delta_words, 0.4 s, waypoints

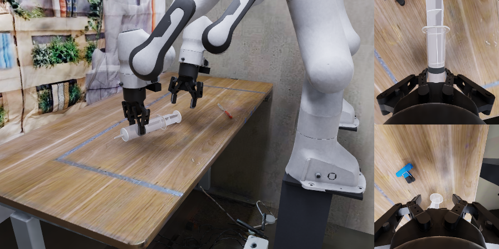R -17 408 1178, -17 96 -23, 79 0 -61, 85. L -175 444 1025, 0 100 0, 68 0 -74, 44. Camera 522, 0 39 92, 100 0 0

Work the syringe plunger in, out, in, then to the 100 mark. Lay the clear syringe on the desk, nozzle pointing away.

R right 74 up 7 away 72 tipaway 5 ccw 18 tipright 4 L right 46 up 6 away 147 cw 27 close 40
